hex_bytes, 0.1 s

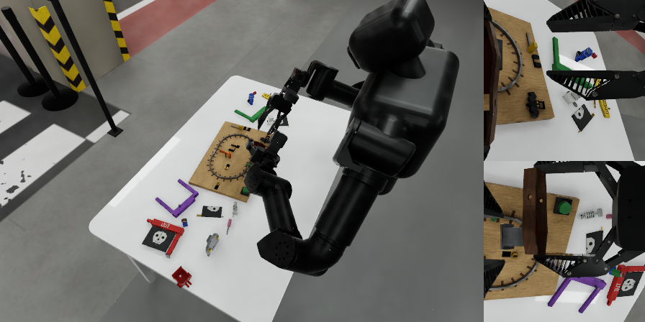R 89 845 843, -49 77 -41, -87 -41 27, 38. L 87 895 805, 4 49 87, 87 41 -27, 96. Camera 1082, 0 78 63, 100 0 0

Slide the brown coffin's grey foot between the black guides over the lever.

8008008008008008009DD80580580580080080072A
